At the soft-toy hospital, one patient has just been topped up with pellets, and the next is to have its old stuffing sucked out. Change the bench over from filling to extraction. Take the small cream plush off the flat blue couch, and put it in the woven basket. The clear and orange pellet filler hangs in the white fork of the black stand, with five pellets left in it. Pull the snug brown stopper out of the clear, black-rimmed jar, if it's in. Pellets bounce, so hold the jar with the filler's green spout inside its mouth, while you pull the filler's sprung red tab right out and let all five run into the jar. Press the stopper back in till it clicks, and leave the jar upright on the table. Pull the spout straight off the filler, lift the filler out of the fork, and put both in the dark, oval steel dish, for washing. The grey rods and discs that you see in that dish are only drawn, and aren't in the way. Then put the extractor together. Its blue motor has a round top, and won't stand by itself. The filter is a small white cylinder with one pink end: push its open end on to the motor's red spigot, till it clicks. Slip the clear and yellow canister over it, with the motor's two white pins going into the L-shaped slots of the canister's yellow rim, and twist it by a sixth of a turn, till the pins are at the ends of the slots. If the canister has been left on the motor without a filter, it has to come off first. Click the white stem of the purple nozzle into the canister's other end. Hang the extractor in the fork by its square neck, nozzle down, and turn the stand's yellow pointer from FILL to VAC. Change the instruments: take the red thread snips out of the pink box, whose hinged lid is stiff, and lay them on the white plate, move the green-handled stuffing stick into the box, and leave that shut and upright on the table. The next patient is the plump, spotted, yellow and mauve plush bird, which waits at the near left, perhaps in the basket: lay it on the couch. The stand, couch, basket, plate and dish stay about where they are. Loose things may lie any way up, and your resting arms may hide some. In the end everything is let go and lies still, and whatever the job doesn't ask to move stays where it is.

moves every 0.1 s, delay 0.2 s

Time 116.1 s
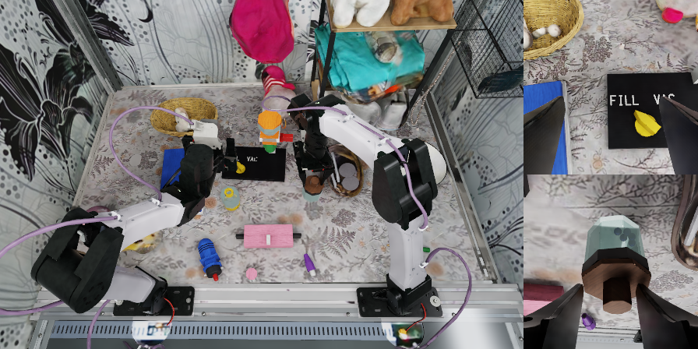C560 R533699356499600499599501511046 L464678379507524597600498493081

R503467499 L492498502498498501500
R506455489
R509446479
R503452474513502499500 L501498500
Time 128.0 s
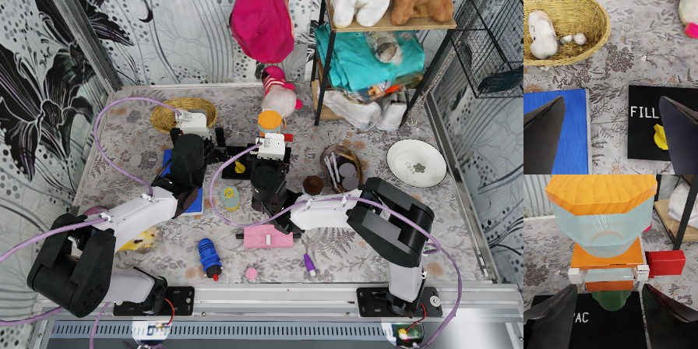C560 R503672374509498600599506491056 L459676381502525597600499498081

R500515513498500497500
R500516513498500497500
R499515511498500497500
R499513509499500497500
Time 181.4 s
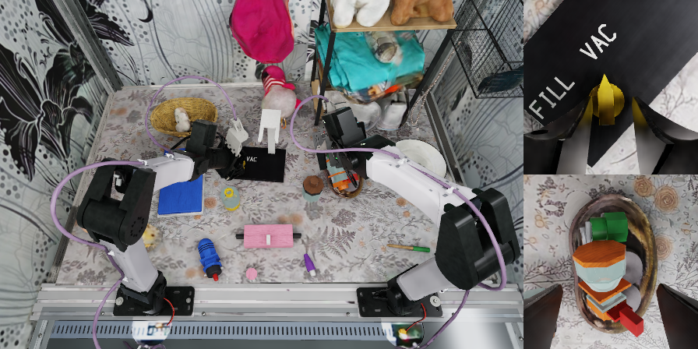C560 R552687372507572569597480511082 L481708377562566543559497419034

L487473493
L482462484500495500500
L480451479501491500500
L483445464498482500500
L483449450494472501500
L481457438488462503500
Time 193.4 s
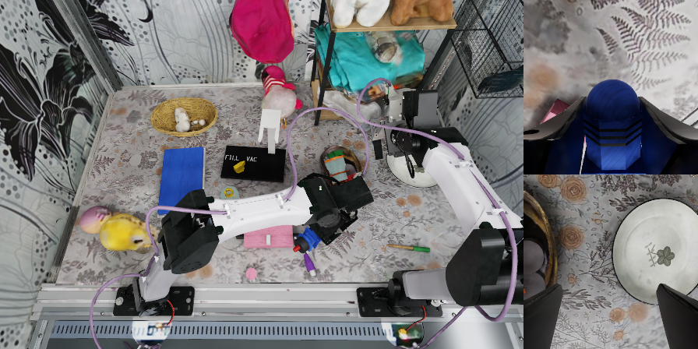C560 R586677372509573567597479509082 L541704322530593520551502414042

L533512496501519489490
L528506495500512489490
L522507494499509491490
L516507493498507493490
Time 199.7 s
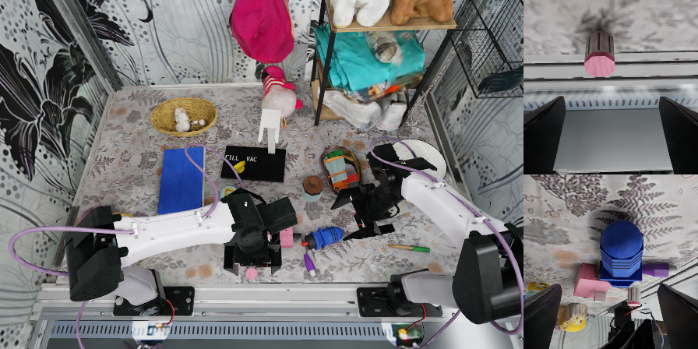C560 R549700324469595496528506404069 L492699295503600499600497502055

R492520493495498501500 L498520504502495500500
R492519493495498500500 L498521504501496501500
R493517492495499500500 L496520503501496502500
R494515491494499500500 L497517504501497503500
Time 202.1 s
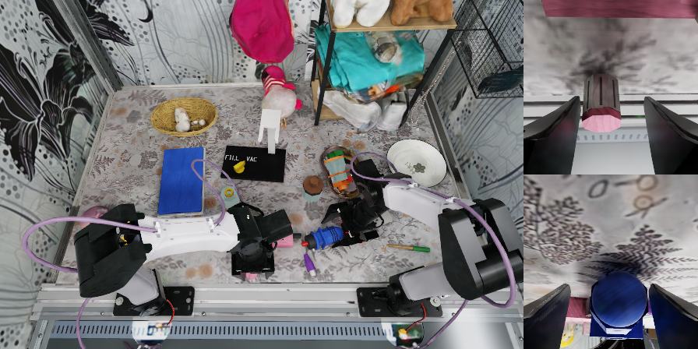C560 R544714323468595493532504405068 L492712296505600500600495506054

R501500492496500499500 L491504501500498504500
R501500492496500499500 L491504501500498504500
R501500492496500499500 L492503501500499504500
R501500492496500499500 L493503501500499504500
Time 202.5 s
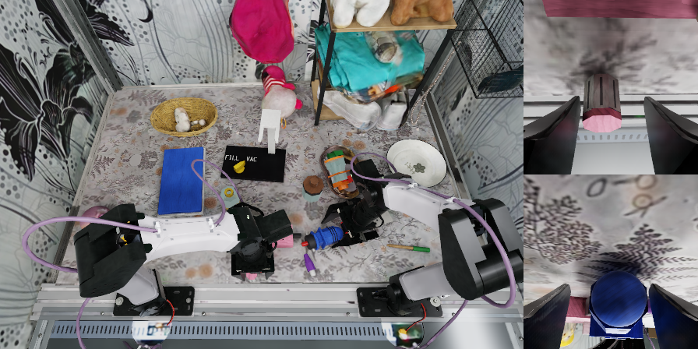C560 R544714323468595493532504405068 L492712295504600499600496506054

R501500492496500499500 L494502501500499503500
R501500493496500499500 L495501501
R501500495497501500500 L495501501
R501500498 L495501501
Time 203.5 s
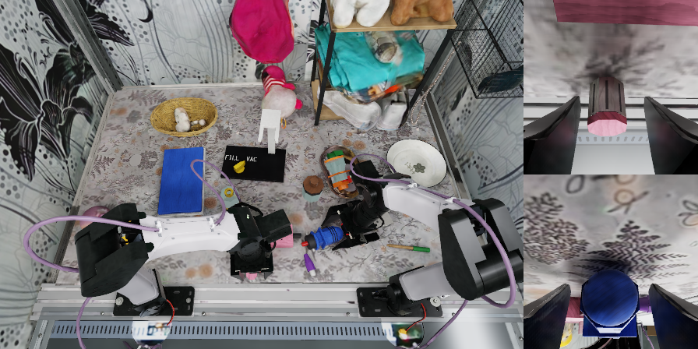C560 R544714321469594490533501405068 L491713296503600499600497507054

hold
R500500500500500499460 L499500500501500501460
R500500500500500499460 L499500500501500501460
R500500500500500500460 L500500500500500500460
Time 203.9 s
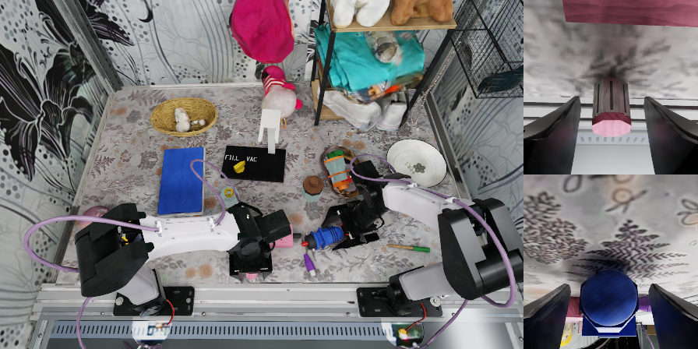C560 R544714321468594490533500405057 L490713296502600499600499507043

R501500501500500500460 L500500499500500500473
R501500501500500500460 L500500499500501500473
R500500501501500500460 L500500499500501500473
hold
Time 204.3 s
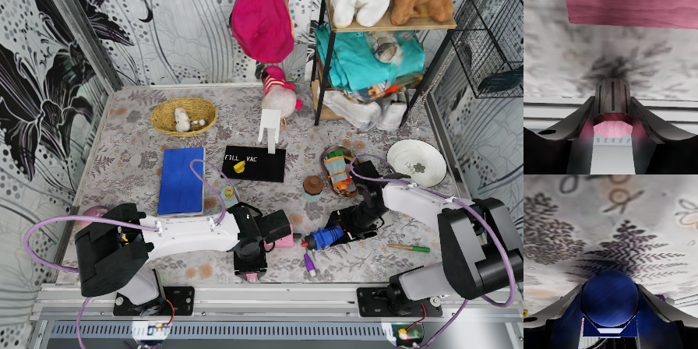C560 R544714320468594489532500405042 L490713296501600500600499508028

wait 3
R501484500 L501484499
R501467500 L500468499
R505447500501503500490 L508454505503502489490
R508430504503506501490 L521441512507503477490
R515421504504511502490 L531440520511504464490
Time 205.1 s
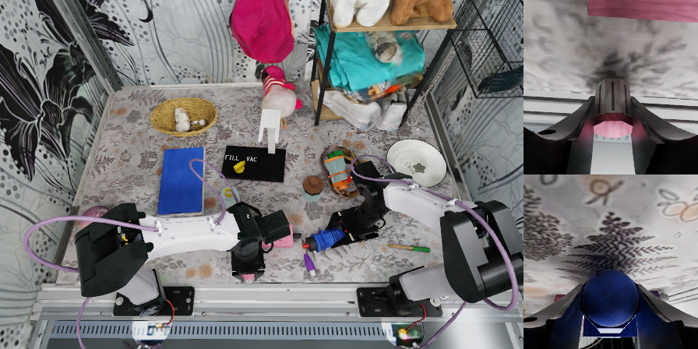C560 R545709319469594487532498405042 L488710295498600498600502508028

R521420498502514502490 L536444522511505457490
R520431492499513502490 L540451523512507453490
R516440490498511502490 L540458522512509452490
R509461490497507502490 L543457522513510451490
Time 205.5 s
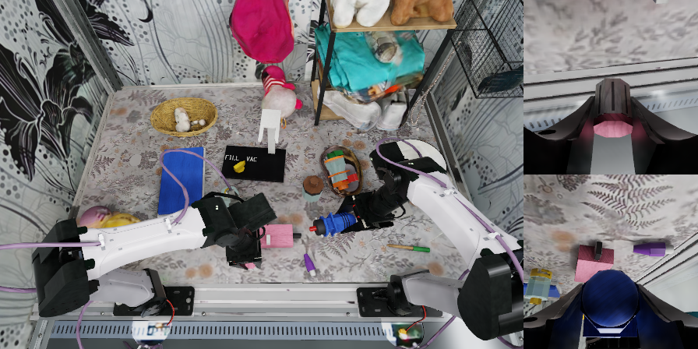C560 R550687322466594499520506402042 L493695301531595510595469506028

R503476493498504502490 L548451523515511449490
R500486496 L549447522516511449490
R498488500 L547443521517511450490
R498488503503500502490 L544442519517511453490
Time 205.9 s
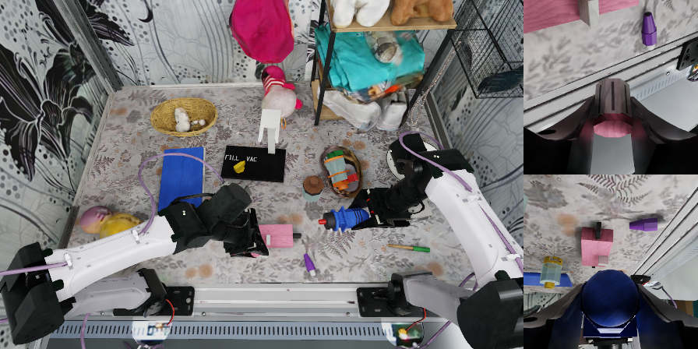C560 R553680319466594496514501401042 L500690307563576515577436500028

R498488504504500502490 L540440517517510455490
R498488505504500502490 L537440515517510457490
R498488505504500502490 L533442513516509459490
R498488505504500502490 L532447512515508463490
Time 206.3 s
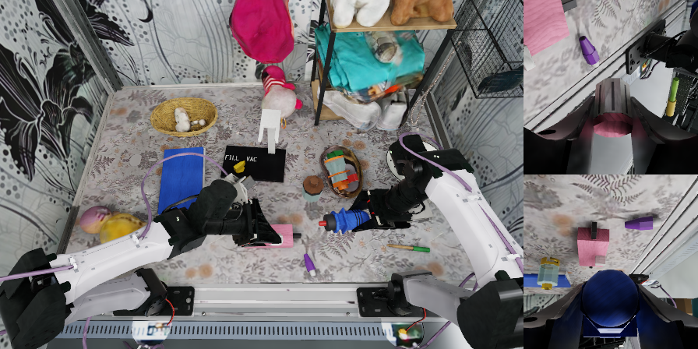C560 R553680319466594495514500401042 L507684312583553518555417491028

R498488505504500502490 L533448510514507466490
R498488505504500502490 L536452508513507472490
R498488506504500502490 L538458505511506478490
R498489505504500502490 L529461501510505483490
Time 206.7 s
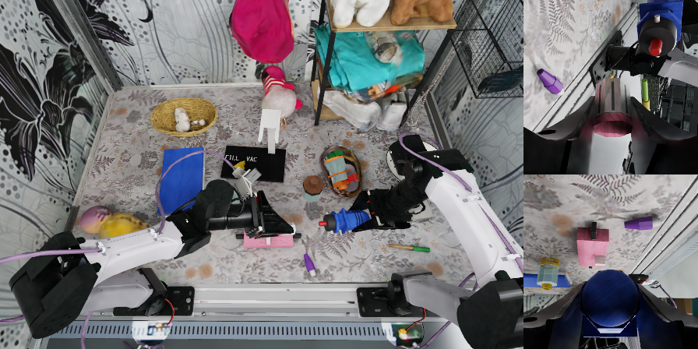C560 R553680319466594495514500401042 L515679317593531519534407485028

R498492504503500501490 L523458499510505485490
R499495502 L517454502511503485490
R499495502 L514455503511503486490
R499495502 L513459502510503487490
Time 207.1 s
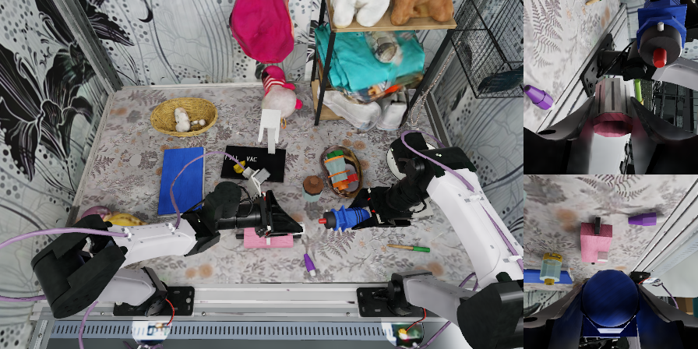C560 R552678319465594497514502401042 L520680317595525517528405484028

R499495503 L512461502509503488490
R499495503 L512461502509503488490
R499495503 L512461502509502488490
R499496502 L512461502509502488490
R499496502 L512462502509502488490
R499496502 L512461501509503488490
R499497502 L512462501509503488490
R499497502 L512462501509503488490
R499497502 L512462501509503488490
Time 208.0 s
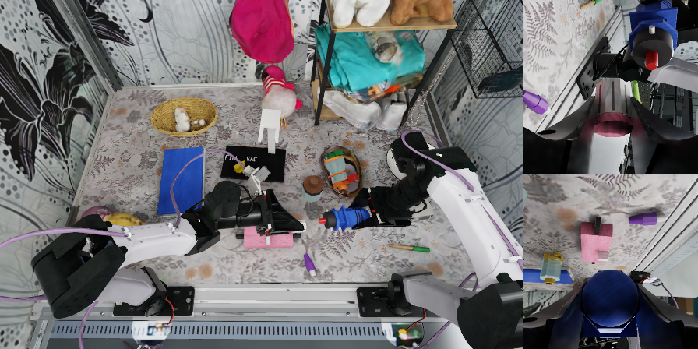C560 R552678319465594497514502401042 L520679317596524517527405483028

R499497502 L512462501509503488490
R499497502 L512463501509503489490
R499497502 L511463501509503489490
R500498501 L511463501509503489490
L511463501509503489490
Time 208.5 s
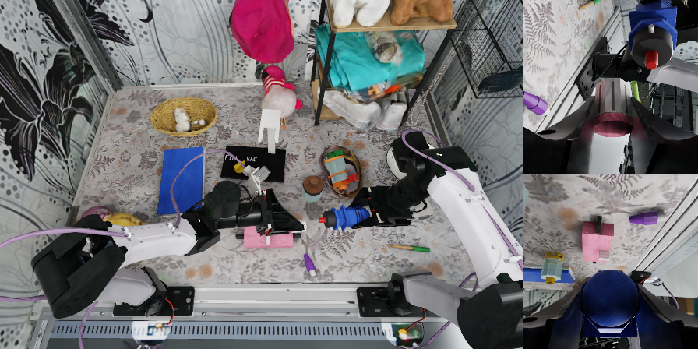C560 R552677320465594498514503401042 L521679317596524517526405483028

L511463501509503489490
L512463501509503489490
L510466501508502489490
L507474499506502492490
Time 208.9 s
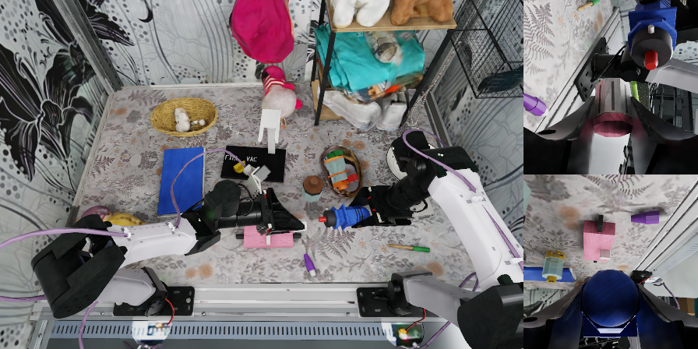C560 R552677320465594499514503401042 L522676318596521517524405481028

L504483498504502494490
L503486498504502495490
L503486498504502495490
L503486498504502495490
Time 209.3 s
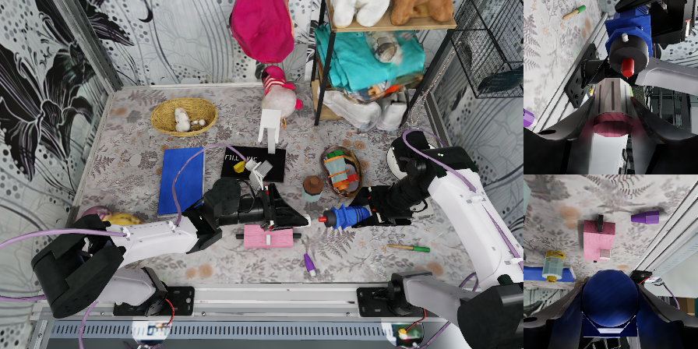C560 R552677320465594499514503401042 L523673318597518518521405478028

L503486498503502495490
L503486498503502496490
L503488497503502496490
L502489497502502497490
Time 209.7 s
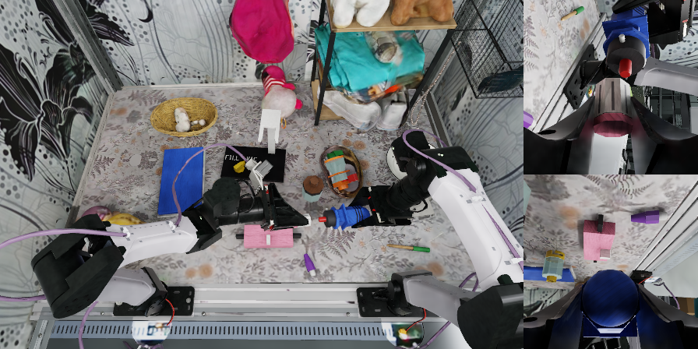C560 R552677320465594499514503401042 L523672318597516518520405478028

L502490497502502497490
L502490497502502497490
L502490497502502497490
L502490497502502497490
L502490497502502497490
L502490498502501497490
L502491498502501497490
L501493499
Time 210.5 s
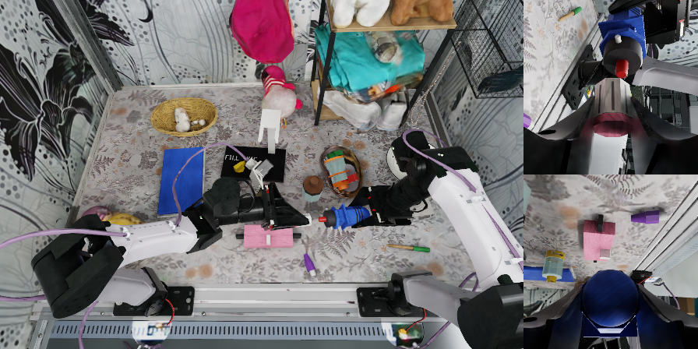C560 R552677320465594499514503401042 L523671318597515517519405477028

L500495499
L500496499
L500497499
L500497499
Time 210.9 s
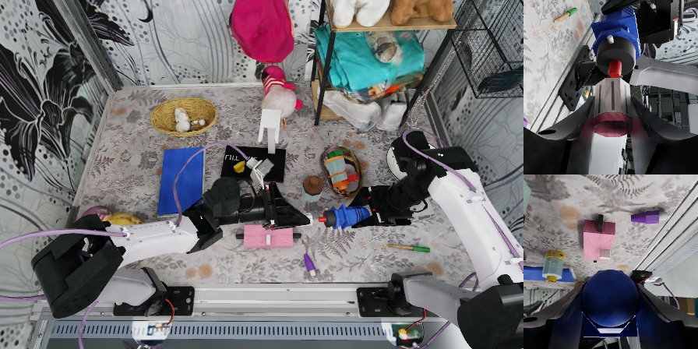C560 R552677320465594499514503401042 L524670318598514517518405476028

L504498500501501498490
L507499500501502497490
L510500500501503496490
L511503500500503497490
L511504501
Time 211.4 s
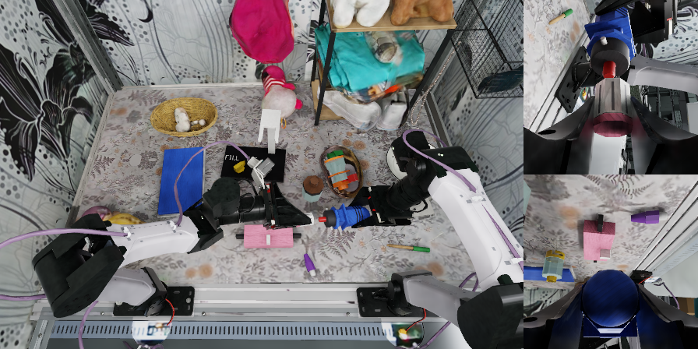C560 R552677320465594499514503401042 L525669318598511516515405474028

L508502500
L508501501
L507502502
L506505502
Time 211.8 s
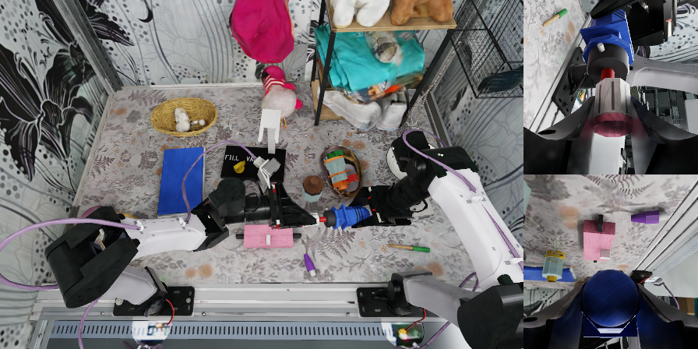C560 R552677320465594499514503401042 L528669318599509514512404473028

L504506502
L502506502
L502506502
L502506502
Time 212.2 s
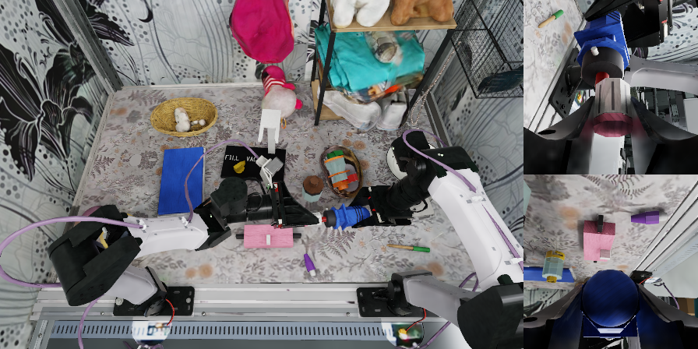C560 R552677320465594499514503401042 L529669318599508513511404473028

L502506502
L502506502
L502506502
L501505502
R498499500 L501504501
R498499500 L500504501
R498499500 L500504501
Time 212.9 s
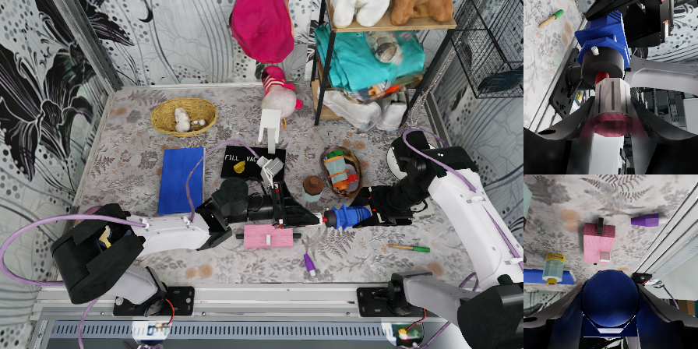C560 R553677320466594499513503401042 L529669318599508513511404473028

R498499500 L500504501
R498499500 L500504501
R498499500 L500504501
R498499500 L500503501
R498499500 L500503501
R498499500 L500503501
R498499500 L500503501
R498499500 L502507502500500500490
R498499500 L503511502
R498499500 L503510503
R496498499 L501507504
R495498499500500503490 L500502503
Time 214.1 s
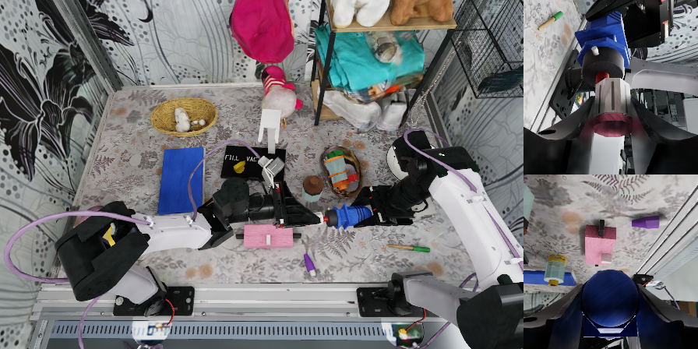C560 R554678320468595499513504401042 L530670318599507513510404473028

R494497499500500503490 L499500502
R494497499500500503490 L500499500
R494497499500500504490 L500499498
R494497499500499504490 L500500497
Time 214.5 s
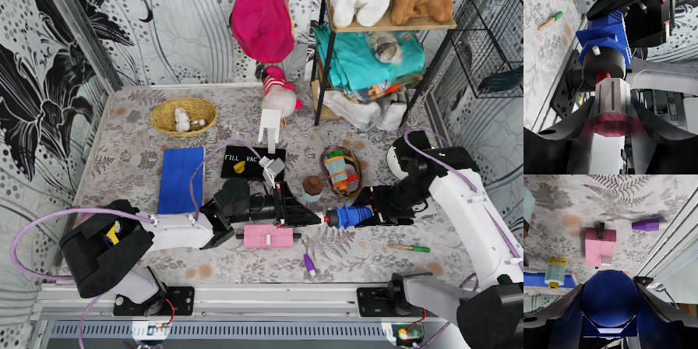C560 R554678320468595499513504401042 L530670318599507512510404473028

R494497499500499504490 L500502495
R494497499500500504490 L500504496
R494497499500500504490 L499506496
R494497499499500504490 L499507499
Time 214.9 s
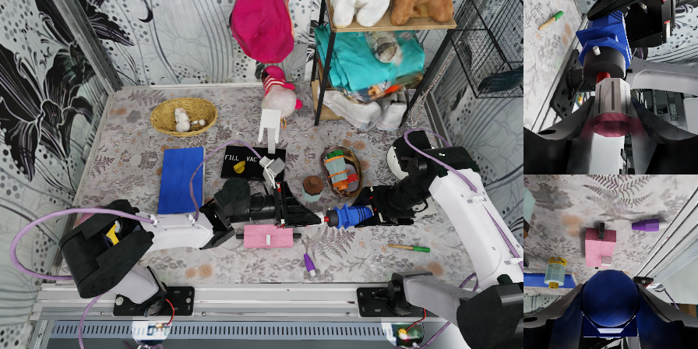C560 R554678321468595499513504401042 L530670318599507512510404473028

R494497499499500504490 L498507501
R494497499500500504490 L499505500
R493497499500500504490 L499502499
R493497499500500504490 L499503499
R493497499499500504490 L499503499
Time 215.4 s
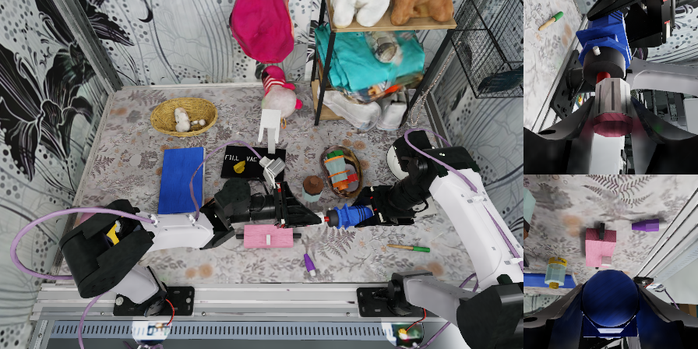C560 R554678321468595499513504401042 L530670318599507512510404473028

R493497499500499504490 L499503499
R493497499500499504490 L499503499
R493497499500499504490 L499503499
R493497499500500504490 L499503499
R493497499499500504490 L499503499
R494497499500500504490 L499503499
R494497499500499504490 L499503499
R494497499500499504490 L499503499
R493497499500500504490 L499503499
R493497499500500504490 L499503499
R494497499499500504490 L499503499
R494497499500499504490 L501507501500500500490
R494497499500499504490 L504511503500500499490
R493497499500500504490 L504509504
R492497498499499504490 L502506506
R490496498499499506490 L501501504
R489495498499499506490 L500498504
R489495498499499506490 L501497501
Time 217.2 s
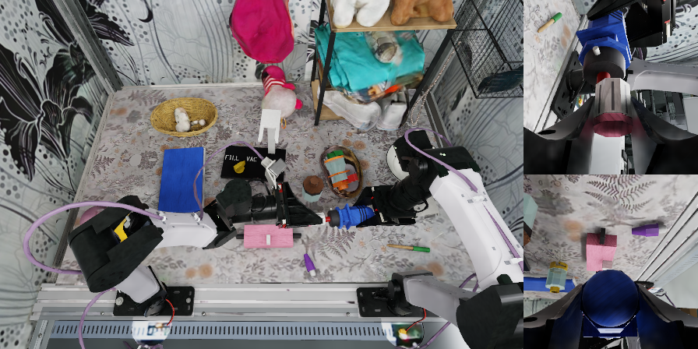C560 R555678321471596500512504401042 L531672319599505512508404472028

R489495498499499506490 L501497499
R489495498499499506490 L501498496
R489495498499499506490 L501500494
R489495498499499506490 L501503495
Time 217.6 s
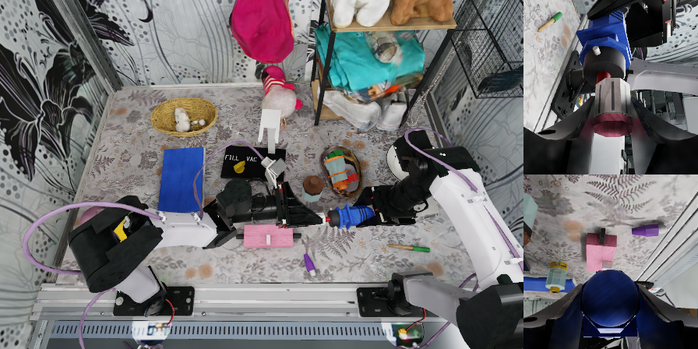C560 R555678321471596500512504401042 L531672319599505511508404473028

R489495498499499506490 L501506496
R489495498499499506490 L500507499
R489495498499499506490 L500508502
R489495498499499506490 L500508502
R489495498499499507490 L500504501
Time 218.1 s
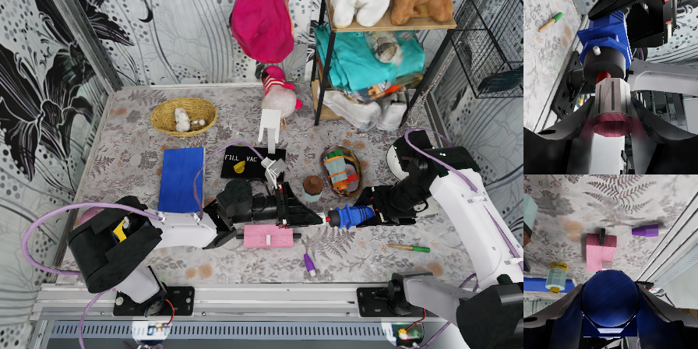C560 R556678321471596500512504401042 L532672319599505512508404473028

R488494498499499507490 L499500500
R488494497499499507490
R488494498499499507490
R488494498499499507490
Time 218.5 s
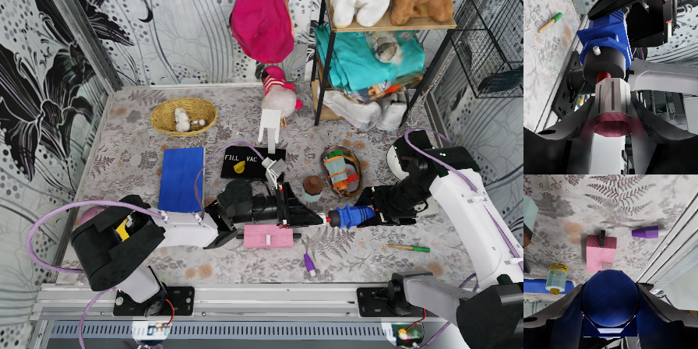C560 R556679321472596500512504401042 L532672319599505511508404472028

R488494497499499507490
R488494498499499507490
R488494498499499507490
R488494498499499507490
R488494497499499507490
R488494498499499507490
R488494497499499507490
R488494497499499507490
R488494498499499507490
R488494498499499507490
R488494498499499507490 L502506501500500499490
R488494497499499507490 L505513503500500497490
R488494498499499507490 L504510505500500497490
R486494497499499508490 L502506507
R483492497499499511490 L500499506
R483492497499499511490 L500496505
R483492497499499511490 L500495502
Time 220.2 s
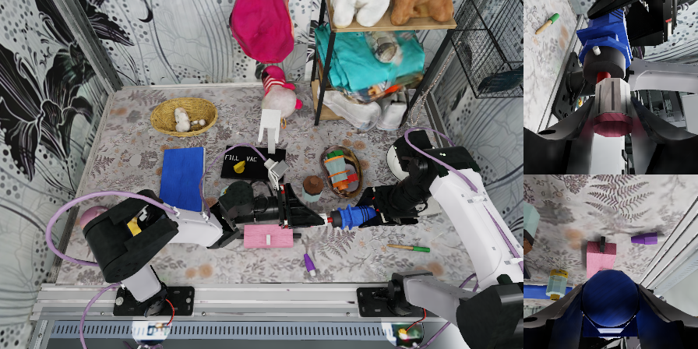C560 R557679321475597500512504401042 L533674319600501510504404472028

R483492497499499511490 L501494499
R483492497499499511490 L501496496
R483492497499499511490 L501499494
R483492497499499510490 L501503495
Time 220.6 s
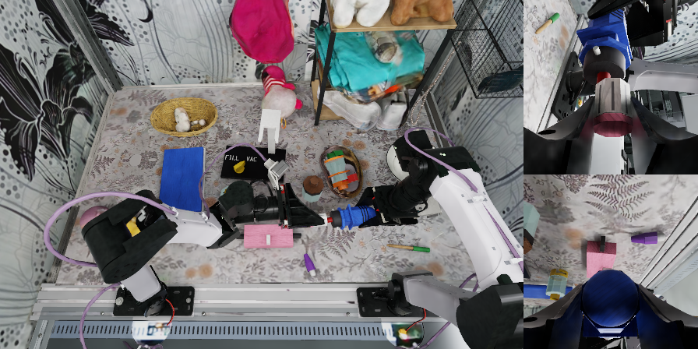C560 R557679321475597500512504401042 L533673319599502510505404472028

R483492497499499510490 L501507496
R483492497499499510490 L501508498
R483492497499499511490 L500509501
R483492497499499511490 L500509502
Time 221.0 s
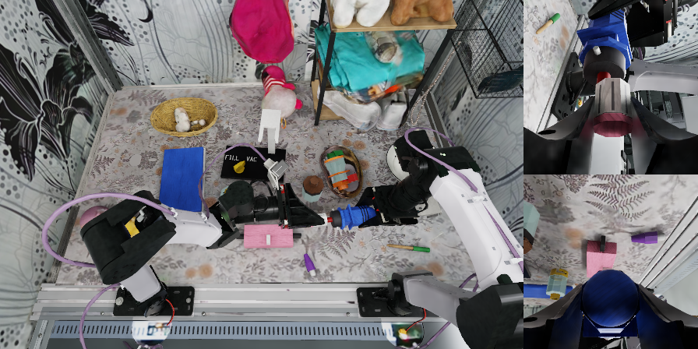C560 R557679321475597500512504401042 L533673319599502510505404472028

R482492496499498511490 L500504501
R482492496499498511490 L499500500
R482492496499498511490
R482492496499498511490
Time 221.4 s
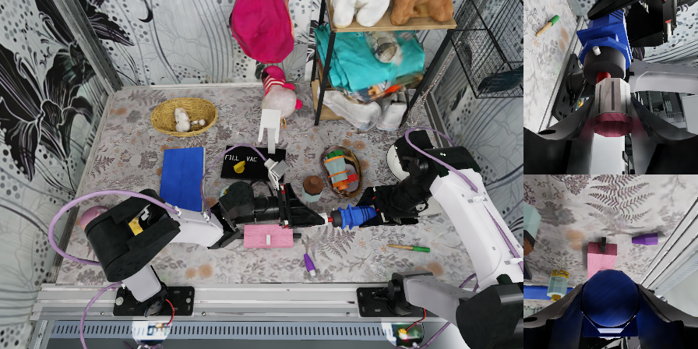C560 R558679321475597501512504401042 L533674319599501510504404472028

R482492496499498511490
R482491496499498511490
R482491496499498511490
R481492496499498511490
R482492496499498511490
R482491496499498511490
R482492496499498511490
R482491496499498511490
R482491496499498511490
R482492496499498511490
R482491496499498511490
R482492496499498511490 L496501499
R482492496499498511490 L493501499
R482492496499498511490 L491501498
R482492496499498511490 L492504499500499499490
R482492496499498511490 L493507500500499497490
R483492496499498510490 L494508500500500497490
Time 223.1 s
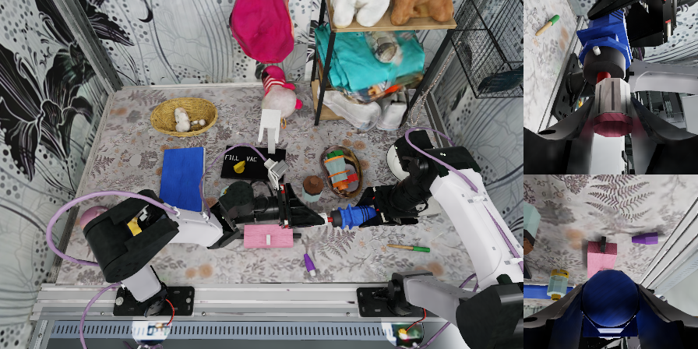C560 R557679321474597500512504401042 L533673319599501511504404472028

R484493497499498510490 L494508500
R484493497499499510490 L494508500
R484493497499498510490 L495508500
R484493496499498510490 L495508500
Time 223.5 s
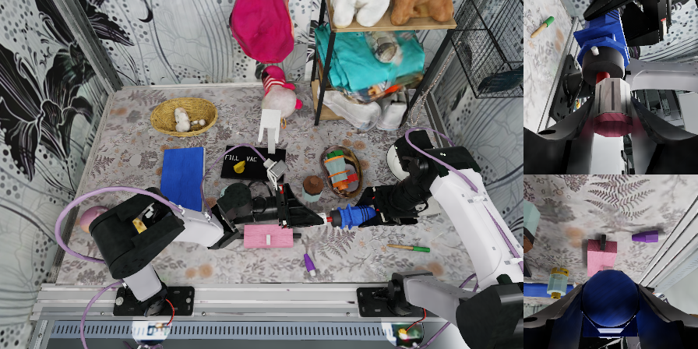C560 R557679321474596500512504401042 L533673319600497509500404471028

R484492496499498510490 L495508500
R484493497499498510490 L495508500
R484493496499498510490 L495508500
R484493496499498510490 L495508500
R484493496499498510490 L495508500
R484493496499498510490 L495508500
R484493496499498510490 L495508500
R484493497499498510490 L495508500
R484493497499498510490 L495508500
R484493496499498510490 L495508500
R484493496499498510490 L495509500
R484493496499498510490 L495508500
R484493496499498510490 L495508500
R484493496499498510490 L495509500
R484493496499498510490 L495509500
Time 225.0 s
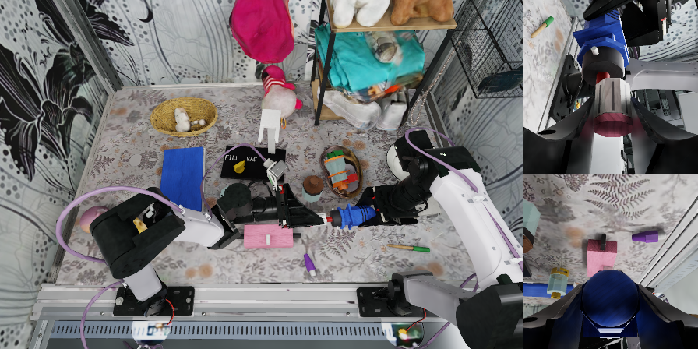C560 R557679321474596500512504401042 L533673319600497509500404471028

R484493497499498510490 L495508500
R484493496499498510490 L495508500
R484493496499498510490 L495508500
R484493496499498510490 L495508500
R484492497499499510490 L495508500
R484493496499498510490 L495508500
R484493496499498510490 L495508500
R484493496499498510490 L495508500
R484493497499498510490 L495508500
R484493496499498510490 L495509500
R484493497499498510490 L495508500
R484493496499498510490 L495508500
R484493497499498510490 L495508500
R484493496499498510490 L495508500
R484493496499498510490 L495508500
R484493496499498510490 L495508500
R484493497499498510490 L495508500
R484493497499498510490 L495508500
R484493496499498510490 L495508500
R484493496499498510490 L495508500
R484493497499498510490 L495509500
R484493497499498510490 L495508500
R484493497499498510490 L495508500
R484493497499498510490 L495508500
R484493496499498510490 L495508500
R484493497499498510490 L496507500498498502490
R484493496499498510490 L496507500498498502490
R484493496499498510490 L496507500498498502490
R484493497499498510490 L498507500498498502490
R484493496499498510490 L501507501498498502490
R484493496499498510490 L503507501498498502490
R484493496499498510490 L506506501498498502490
R484493497499498510490 L506506501498498502490
R484493496499498510490 L505506502498498502490
R484493496499499510490 L505506502498498502490
R484493496499499510490 L506506502499498502490
R484493497499499510490 L505506501499498502490
R484493496499498510490 L505506502499498502490
R484493496499498510490 L505506502499498502490
R484492497499498510490 L505506502499498502490
R484493496499499510490 L505506502499498502490
R484493496499499510490 L505506502499498502490
R484493497499499510490 L505506502499498502490
R484493496499498510490 L505506502499498502490
R484493496499498510490 L505506502499498502490
R484493496499498510490 L506508502
R484492497499499510490 L506510502
R484493496499499510490 L506509504
R483492496499499510490 L505507505499498502490
R483492496499498510490 L505505505498498503490
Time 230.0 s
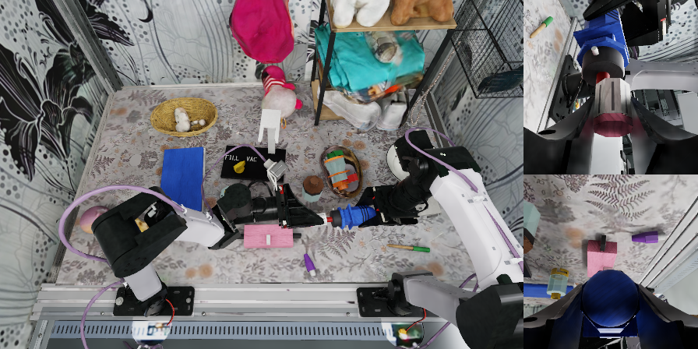C560 R557679321474597500512504401042 L533673319600496509499404471028

R483492496499498510490 L505503504498498503490
R483492496499498510490 L505502502498498503490
R482492496499498511490 L505501500499498503490
R482492496498498511490 L505502498499498502490
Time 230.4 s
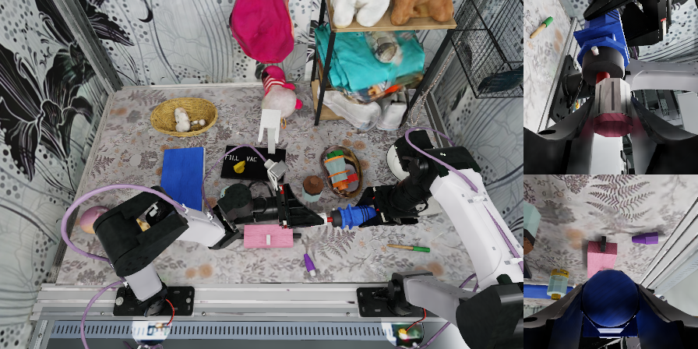C560 R557679321475597501512504401042 L533674319600497509499404471028

R482492496498498511490 L505504496499498502490
R482492496498498511490 L505506497499498502490
R482492496499499511490 L505508498499498502490
R481491496499498511490 L504508500
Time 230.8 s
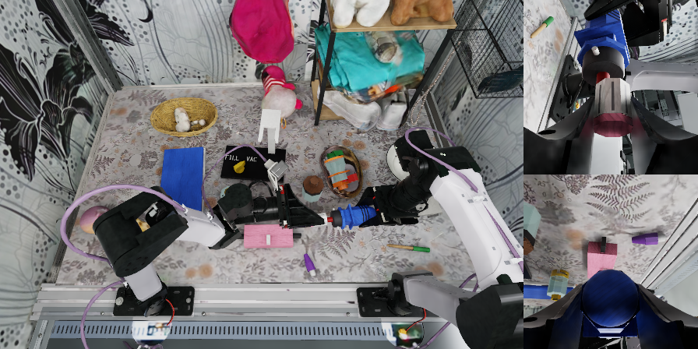C560 R558679321475597501512504401042 L533674319600497509500404472028

R481491496499498511490 L504509502
R481491496499498511490 L504506502
R481491496499498511490 L504504501
R481491496499498512490 L503504501499498502490
